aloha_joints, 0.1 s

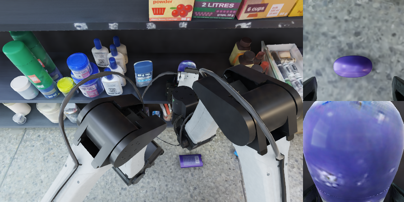R joints 25 133 45 77 34 6, 471 -115 37, 97 -17 -17, -17 -99 2, 75. L joints -44 144 40 33 -23 -53, 265 64 -186, 48 8 -87, 21 -98 3, 81. Camera 54 4 554, 53 0 -85, 0 -100 0
[-0.770, 2.521, 0.703, 0.572, -0.407, -0.925, 0.82, 0.437, 2.320, 0.779, 1.341, 0.595, 0.097, 0.76]

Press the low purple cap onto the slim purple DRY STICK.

[-0.738, 2.629, 0.777, 0.612, -0.394, -0.891, 0.81, 0.484, 2.274, 0.682, 1.384, 0.651, 0.111, 0.76]
